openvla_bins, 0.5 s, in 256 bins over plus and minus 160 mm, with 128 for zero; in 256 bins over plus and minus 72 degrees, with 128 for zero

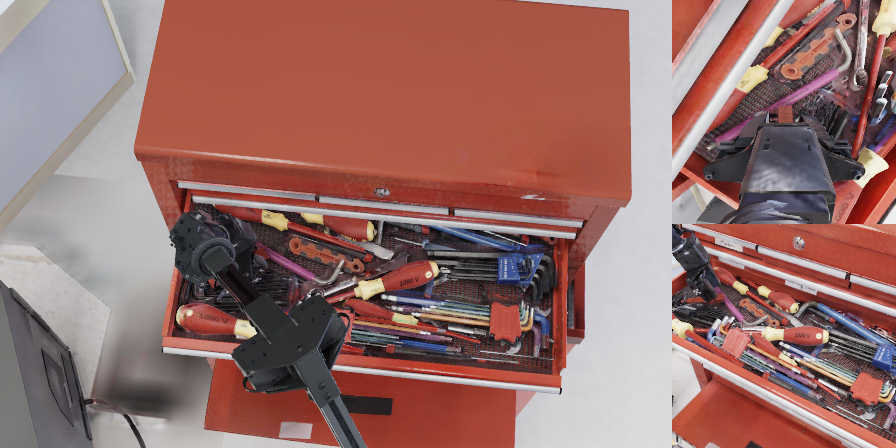R -113 37 1256, 35 18 92, 47 81 -34, 30. Camera 1305, 0 -39 -92

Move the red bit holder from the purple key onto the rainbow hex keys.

128 130 137 128 128 127 0
